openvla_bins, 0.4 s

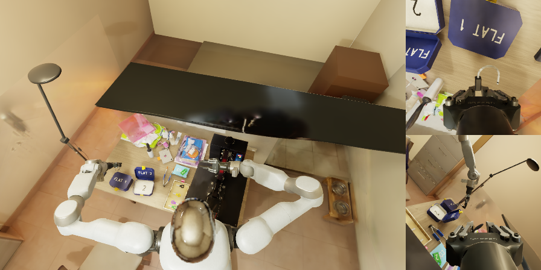R -16 180 1229, -97 -7 24, 1 -97 -24, 29. L -618 214 1465, 18 2 98, -98 7 18, 14. Camera 1455, 1 -56 -83

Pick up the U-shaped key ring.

118 139 120 70 123 128 74 166 126 105 148 155 139 0
